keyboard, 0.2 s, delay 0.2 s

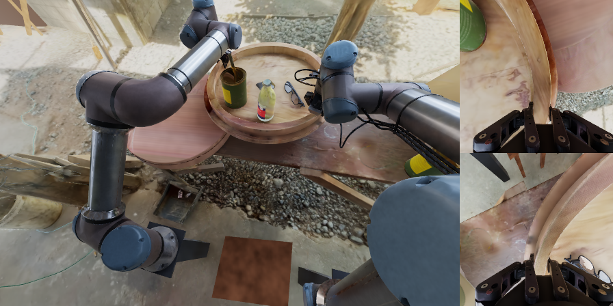R 298 606 495, 19 96 22, -80 2 60, 29. L -109 603 842, 9 98 17, -89 0 46, 34. Camera 764, -10 88 47, 99 11 0

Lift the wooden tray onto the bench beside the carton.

R> d29 s10 x29 L> d29 s10 x34
